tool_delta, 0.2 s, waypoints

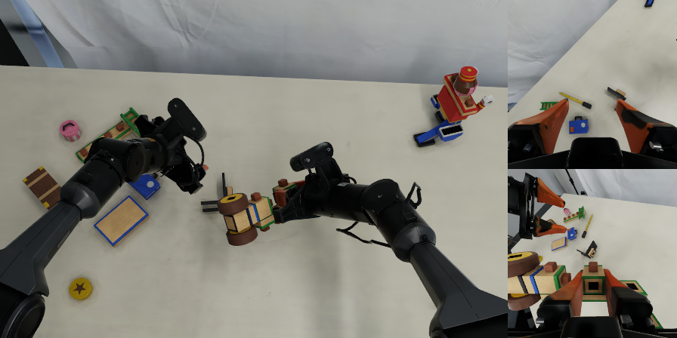R 59 821 374, -60 69 40, 75 32 57, 31. L -125 816 457, 32 80 51, 63 22 -75, 84. Camera 989, 0 89 46, 100 0 0

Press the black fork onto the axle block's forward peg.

R500500500500500501469 L480526542470493527499
